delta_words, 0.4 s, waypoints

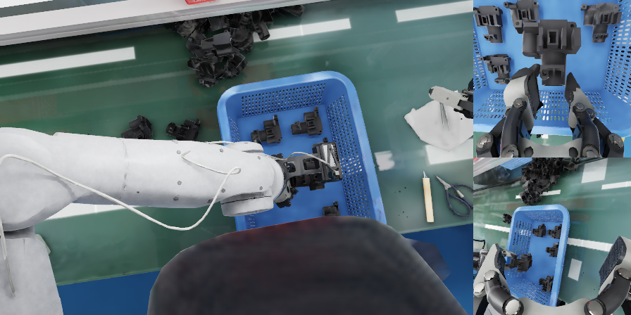R 359 687 256, -58 53 61, 80 52 30, 121. L 108 850 113, 40 91 11, 17 5 -98, 27. Camera 1007, 0 98 19, 100 0 0

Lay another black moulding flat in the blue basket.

R right 0 tipaway 0 L right 53 down 62 near 7 tipnear 1 ccw 1 tipright 7 close 27
